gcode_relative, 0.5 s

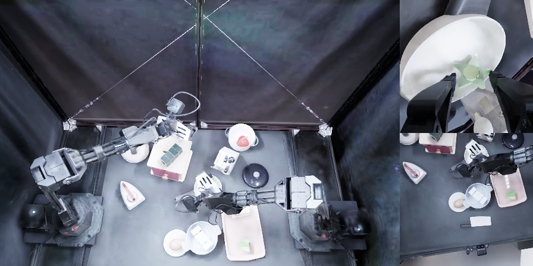R 160 -59 34, 57 0 -82, 69 53 49, 43. L 342 39 184, 54 -53 -66, 52 82 -24, 66. Camera -220 1 1242, 45 -1 -89, 2 -100 2

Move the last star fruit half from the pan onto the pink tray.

T1 G91 G1 X-35.2 Y-24.2 Z42.3 A-0.7 B1.1 C4.5 S0.0
T2 G91 G1 X0.0 Y0.0 Z0.0 A0.0 B0.0 C0.0 S67.4
